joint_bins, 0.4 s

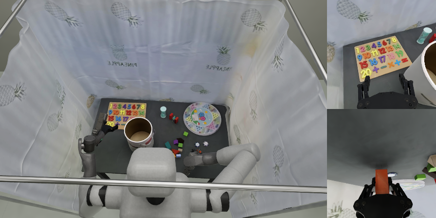R joints 75 44 -131 -112 -54 40 64, 362 -255 42, 50 -29 -82, 49 87 -1, 29. L joints 7 24 -18 -116 -8 57 -32, 471 329 211, 79 -20 -58, -25 -97 -1, 72. Camera -121 -33 1366, 53 2 -85, 4 -100 0

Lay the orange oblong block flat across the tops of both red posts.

135 137 133 116 124 122 137 51 128 128 128 128 128 128 128 255
